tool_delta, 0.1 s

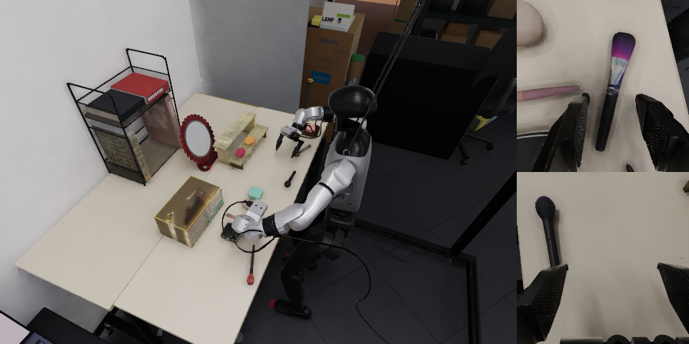R 117 904 1019, -43 70 -56, -78 1 62, 77. L 1 944 648, 32 80 50, 85 -1 -53, 40. Camera 974, 0 71 70, 100 0 0

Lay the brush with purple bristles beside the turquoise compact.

R500500500500500500501 L496501506499499500498
